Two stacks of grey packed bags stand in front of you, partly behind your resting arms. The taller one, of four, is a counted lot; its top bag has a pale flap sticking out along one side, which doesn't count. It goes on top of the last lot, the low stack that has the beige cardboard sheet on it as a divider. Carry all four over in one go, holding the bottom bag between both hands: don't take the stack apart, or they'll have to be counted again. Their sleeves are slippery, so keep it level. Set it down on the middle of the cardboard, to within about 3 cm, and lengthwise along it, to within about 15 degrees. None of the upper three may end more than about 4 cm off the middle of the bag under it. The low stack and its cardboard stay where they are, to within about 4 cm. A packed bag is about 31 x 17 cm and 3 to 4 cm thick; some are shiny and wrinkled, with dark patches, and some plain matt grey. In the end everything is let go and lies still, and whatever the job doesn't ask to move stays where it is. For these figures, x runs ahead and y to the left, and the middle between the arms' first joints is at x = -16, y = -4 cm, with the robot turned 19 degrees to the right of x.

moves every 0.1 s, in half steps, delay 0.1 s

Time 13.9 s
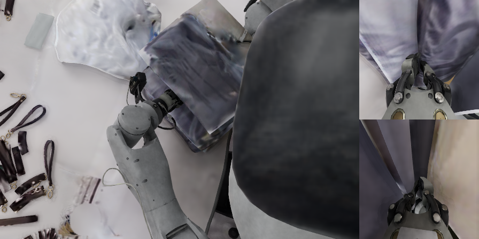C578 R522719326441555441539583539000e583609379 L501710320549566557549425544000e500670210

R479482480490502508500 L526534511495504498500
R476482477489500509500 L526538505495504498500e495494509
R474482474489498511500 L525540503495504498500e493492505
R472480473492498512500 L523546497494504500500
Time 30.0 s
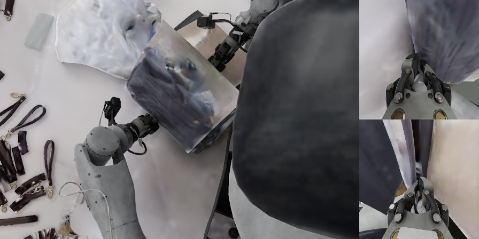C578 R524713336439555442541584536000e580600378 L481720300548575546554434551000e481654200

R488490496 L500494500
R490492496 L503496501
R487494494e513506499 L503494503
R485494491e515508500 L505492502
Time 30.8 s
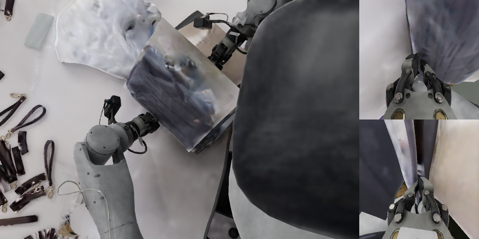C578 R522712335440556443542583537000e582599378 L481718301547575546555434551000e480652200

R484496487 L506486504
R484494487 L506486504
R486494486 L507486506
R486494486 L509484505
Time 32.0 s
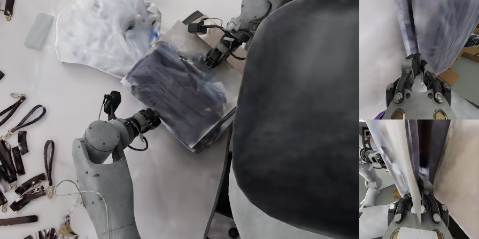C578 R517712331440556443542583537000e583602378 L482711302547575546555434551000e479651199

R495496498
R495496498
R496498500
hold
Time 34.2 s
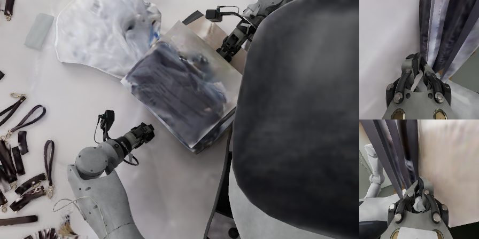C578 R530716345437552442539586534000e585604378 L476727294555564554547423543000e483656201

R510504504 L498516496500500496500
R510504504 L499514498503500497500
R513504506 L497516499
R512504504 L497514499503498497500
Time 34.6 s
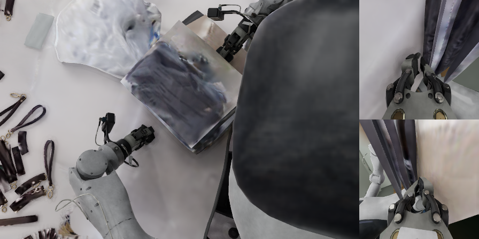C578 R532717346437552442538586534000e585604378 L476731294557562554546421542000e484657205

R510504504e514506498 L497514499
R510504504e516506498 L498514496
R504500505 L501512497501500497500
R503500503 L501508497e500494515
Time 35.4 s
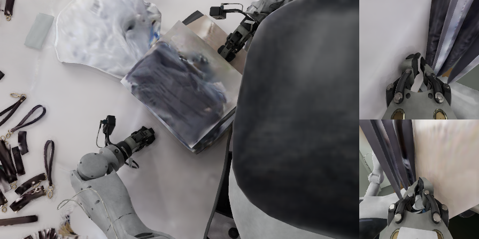C578 R534717348437552442539586534000e587605378 L476734293558560555544420540000e485657209

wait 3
R507500506
R511500511
R524504527504500494500
R535504538507500491500
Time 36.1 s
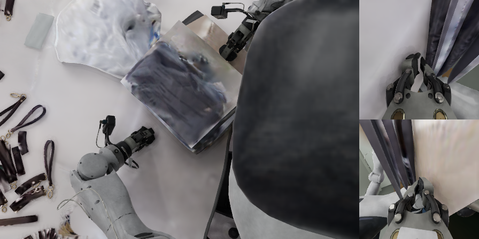C578 R535717348438552441539585534000e587605378 L476734293558560555544420540000e485657209

R540504546510500492500
R543504547510500492500
R545504547509500490500e513486495
R545504547509500490500e517488493
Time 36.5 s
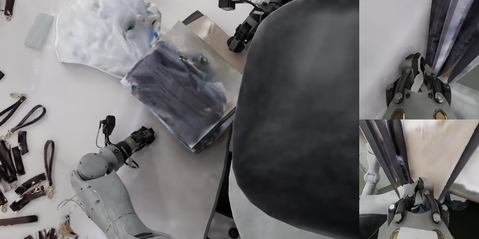C578 R543718356441558444544581539000e586602377 L476734293558560555544420540000e485657209

R537502550509502494500
R537500550509502494500
R540508546509500490500
R540514546511500489500
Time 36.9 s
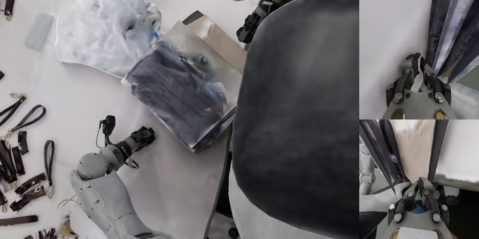C578 R551718365444564447548577543000e588600377 L476734293558560555544420540000e485657209

R533532538506500493500
R525544531e519544505
R515552516502502499500e521552504
R505546511
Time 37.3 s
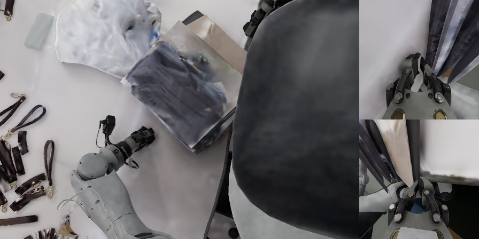C578 R558724372448569450551573546000e590604377 L476734293558560555544420540000e485657209

R500536506
R502522504
R502518504
R502520506
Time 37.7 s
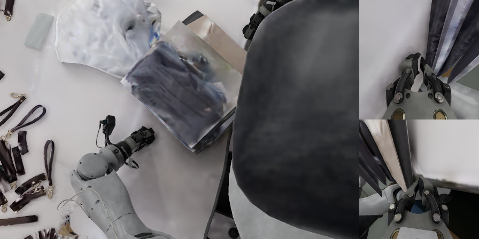C578 R559730374447569451551573546000e591611378 L476734293558560555544420540000e485657209

R503520503
R503518501
R503516501499500498500
R503510501
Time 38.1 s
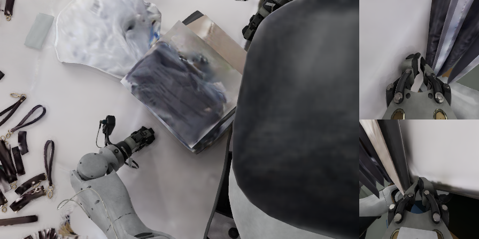C578 R559734374447569451551573546000e591614378 L476734293558560555544420540000e485657209

R501510502
R500514504
R498510501
R498504501
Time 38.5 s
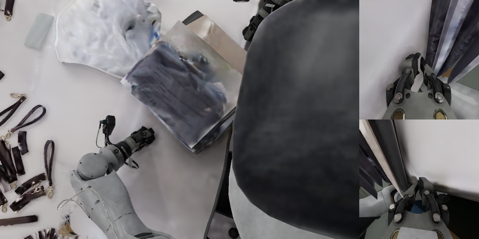C578 R560736375448569450552572546000e591616378 L476734293558560555544420540000e485657209

hold
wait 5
R503490497 L503500497
R506480493502500499500 L506500493
R516458487505500496500 L517500482
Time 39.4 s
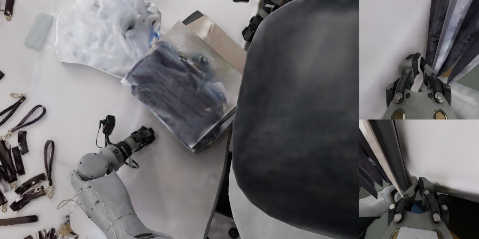C578 R559735374447569450551573546000e591615378 L476734293558560556544420540000e485657207

R525440481506500493500 L523500476
R520456490 L518502480
R522462480505500496500 L521502478
R529458465507500497500 L532502472
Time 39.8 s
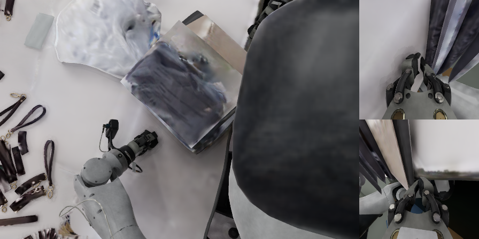C578 R563727371449572452553570548000e591604377 L479733290558560556544420540000e484658200

R525466471e513452484 L526502474
R524482464507502501500e520468485 L526502474501500497500
R525490449509502507500 L530500473
R522492454505502502500 L524504475
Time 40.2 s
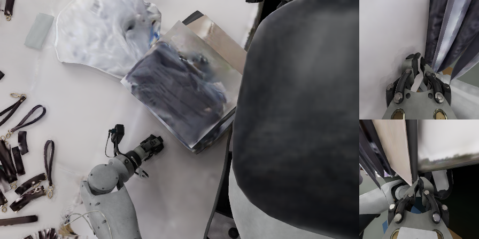C578 R568722363449574456553567552000e592596374 L484733285558559556543419540000e485659191

R523496456507502501500 L525502477
R526496446510500504500 L532500472502502499500
R524496452 L526502474
R522496454505502502500 L526504474
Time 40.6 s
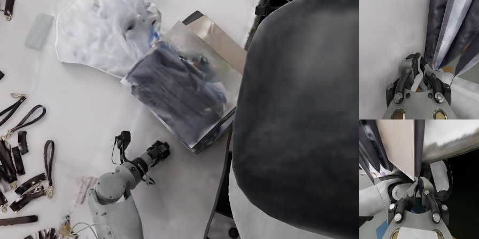C578 R573721353447575460551566555000e594594373 L489734280558558556543419539000e486660184

R528498447510502504500 L532502472501500497500
R524498452506502504500 L526504474
R519498451506502504500 L527502476
R522500442509502505500 L531500475
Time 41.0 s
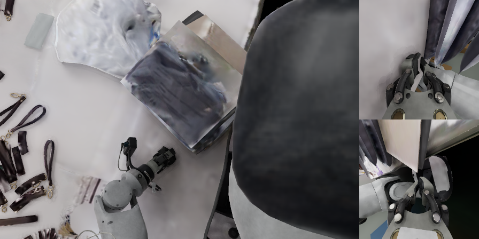C578 R577721345445576464550564559000e595594373 L494734276559557557542418539000e488661178

R519500447 L527504476
R496506448503502501500 L524504484
R478512440 L524502486502500499500
R477504449 L521502487
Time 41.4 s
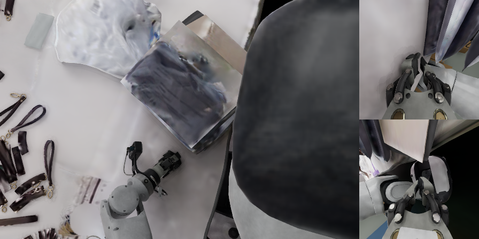C578 R579722335444577469549561562000e596597374 L498734272559557557542418539000e489660173

R466508460500502500500 L516504491
R453516463 L516502496
R454508462 L513502495
R455510464 L513502495
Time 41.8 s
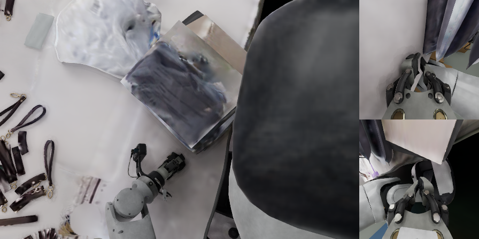C578 R573725327444577470550560562000e596602375 L501734271559556557542417538000e490661171

R449516460 L514504497
R454508462 L512504497
R460506466501500502500 L510502498
R465512471 L510502498
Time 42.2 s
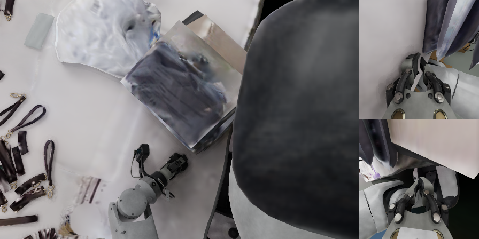C578 R565727320444578470550560562000e596607376 L503735271559556557542417538000e491661170

R459508467 L512502497
R469504478 L509502496
R475502482 L506502498
R481504484 L506502498
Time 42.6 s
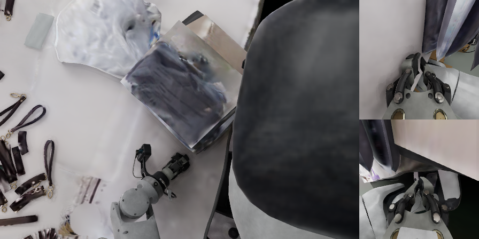C578 R559729316444578471550560562000e595612376 L505735271559556557542417538000e491661170

R481504484 L506502498
R484502487 L506502498
R485502491500500500500 L506502498
R488502492 L506502498
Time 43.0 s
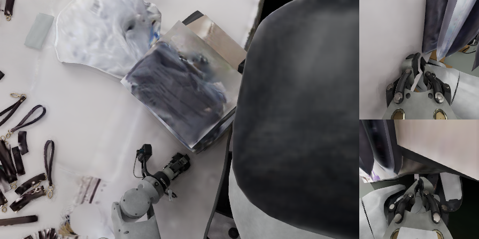C578 R556730313444578471551560562000e594615377 L505735271559556557542417538000e491661170

R488500492 L504500498
R487500490 L504500498
R490502491
R493500494
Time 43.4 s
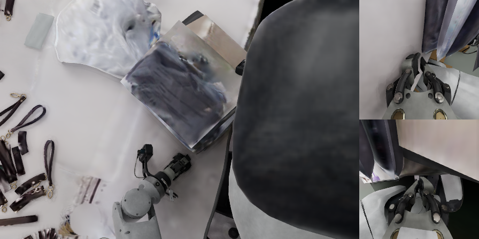C578 R554731312445578471551559562000e594617377 L506735271559556557542417538000e492661169

R496500500
hold
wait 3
R496498500 L501502502
R493498499 L502502504
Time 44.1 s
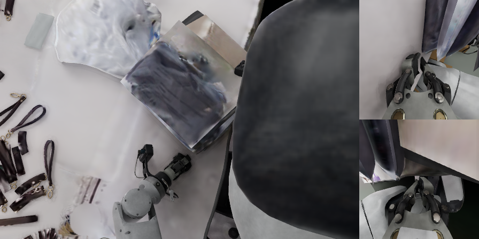C578 R554731311444578471551560562000e594618377 L506735271559557557542418538000e492661169

R490498496499500503500 L501502508
R487498494500498504500 L501502508
R486498497 L501500508
R487498499500500504500 L501502508
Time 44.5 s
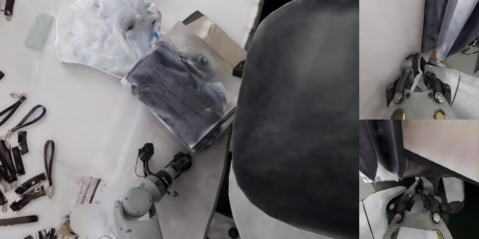C578 R552731311444577470550560562000e593618377 L506735272560556557542417538000e492662170

R486496497500500504500 L501502508
R488498496500500504500 L501502508
R485498495500500504500 L501502508
R485498495500498504500 L501500508
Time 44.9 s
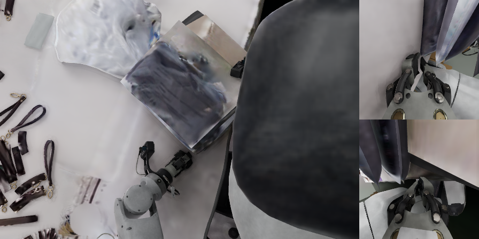C578 R549730310442575470548562562000e593619377 L507736273559556557542417538000e492662171

R486496497500498504500 L499500507
R488498496500500504500 L501502508
R487498494500500504500 L501502508
R488498496 L501500508
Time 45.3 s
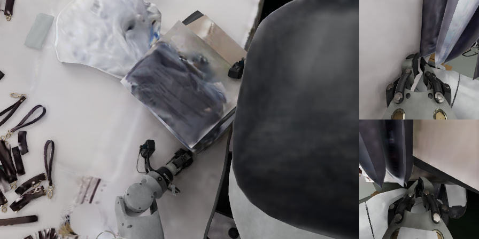C578 R547730310440574469546563563000e593620377 L507736274559556557541417538000e492662172

R490498497 L501500508
R490500496 L503502507
R490498491 L503502507
R490498491 L505502507
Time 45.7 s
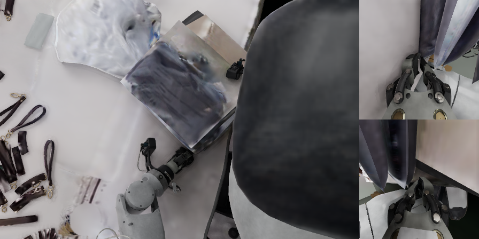C578 R545730309439573470545563563000e592622377 L508736276559556557542417538000e492663173

R490498491 L506502509
R490500491 L507502508
R493498492 L505500507
R493498494 L503500503
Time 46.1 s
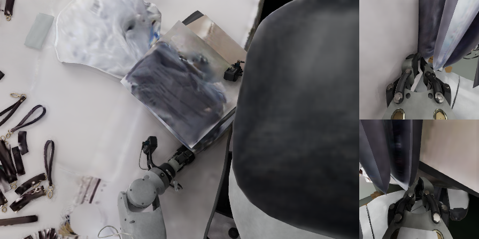C578 R543730308439573470545563563000e592623377 L509736277559556557542417538000e492663174

R497498497
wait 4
R497500497 L503500503
R494502496 L505500507
R493502492 L507498508
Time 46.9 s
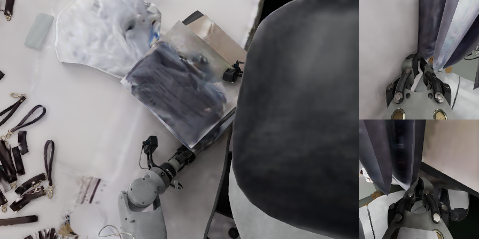C578 R542730307439573470545564563000e592623377 L509736278559557557542418539000e492663174

R493502492 L507498506
R493500494 L507496506
R491498493 L509496507
R491498493 L509496507
